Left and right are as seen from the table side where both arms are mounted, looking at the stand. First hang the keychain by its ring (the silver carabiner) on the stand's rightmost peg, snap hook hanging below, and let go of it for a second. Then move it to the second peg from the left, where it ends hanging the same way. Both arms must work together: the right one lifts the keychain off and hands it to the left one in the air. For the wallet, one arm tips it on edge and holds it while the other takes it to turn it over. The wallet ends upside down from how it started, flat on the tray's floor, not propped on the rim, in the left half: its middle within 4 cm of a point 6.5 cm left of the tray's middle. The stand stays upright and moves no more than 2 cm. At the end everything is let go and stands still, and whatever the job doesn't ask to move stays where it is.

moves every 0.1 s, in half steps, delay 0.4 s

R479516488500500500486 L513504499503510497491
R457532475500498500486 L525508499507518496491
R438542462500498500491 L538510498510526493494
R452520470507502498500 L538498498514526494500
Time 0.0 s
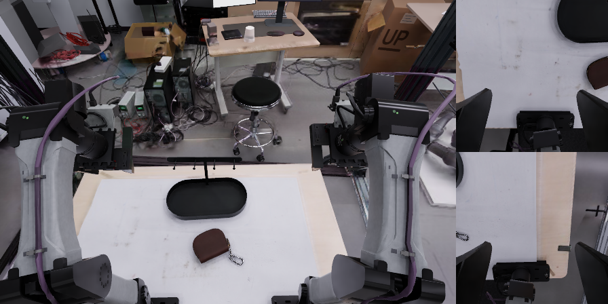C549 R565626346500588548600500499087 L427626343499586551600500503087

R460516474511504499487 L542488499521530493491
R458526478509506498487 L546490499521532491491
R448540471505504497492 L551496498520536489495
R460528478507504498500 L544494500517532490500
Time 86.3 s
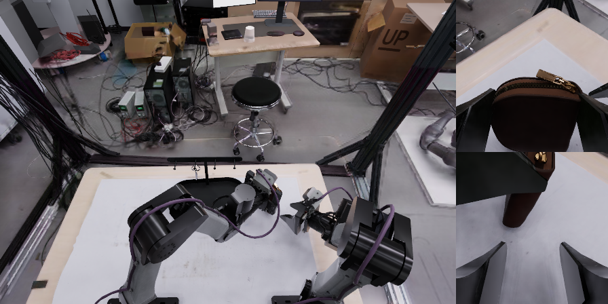C549 R547695352427522564567504574055 L536681364566512574575501434078

L493504496506500493490
L491502493504500495490
L491502493
L491502493
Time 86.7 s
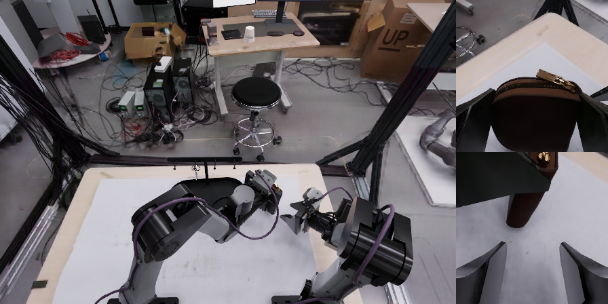C549 R547695352427522564567504574055 L536681365566509575575501434078

L490502493
L490504493
L491504493
L493504496
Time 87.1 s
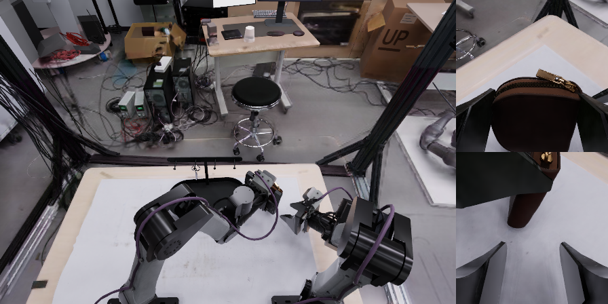C549 R547695352427522564567504574055 L537681365566508575575501434078

L497504497
L497506497
L499506498
L498504499
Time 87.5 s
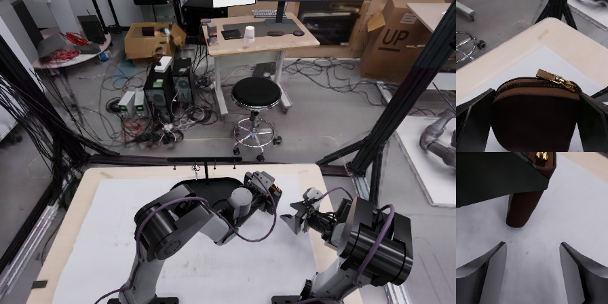C549 R547695352427522564567504574055 L536681365566506575575500434078

L500504500
L500504500
L500504500
L500504500
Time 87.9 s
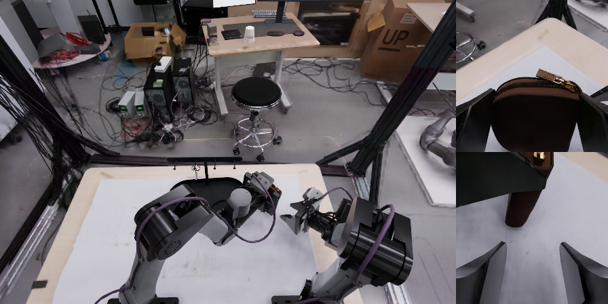C549 R547695353427522564567504574055 L535681364566505575575500434078

L500504500
L500504500
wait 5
R487502501488500511500
R472506502477500523500
R462508504466502532493
R460514503459502536493
R467516507465504529495
R471516513474506520500
R477514516484506512500
R482514518490508506500
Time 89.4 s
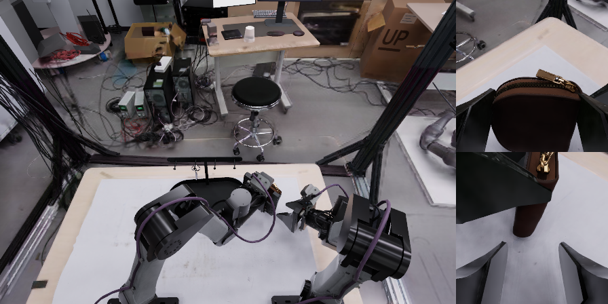C549 R543695353424521561564515575051 L535681364566506575575500434078

R487514515493508504500
R493514510493508502500
R494516507491508502500
R492518506491506502500
